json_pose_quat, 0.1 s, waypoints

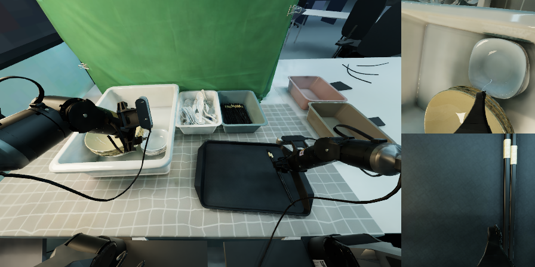R 248 -278 58, 26 3 -96, 5 -100 -1, 42. L 310 241 217, 58 -10 -81, -80 -23 -55, 59. Camera 2 37 545, 66 1 -75, -1 -100 -2
{"right": {"position": [0.248, -0.278, 0.058], "rotation": [0.011, -0.991, -0.026, -0.134], "gripper": 0.042}, "left": {"position": [0.310, 0.241, 0.217], "rotation": [0.150, -0.736, 0.602, -0.271], "gripper": 0.059}}

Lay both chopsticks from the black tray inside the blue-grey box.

{"right": {"position": [0.248, -0.277, 0.056], "rotation": [0.007, -0.990, -0.029, -0.139], "gripper": 0.040}, "left": {"position": [0.310, 0.241, 0.218], "gripper": 0.060}}
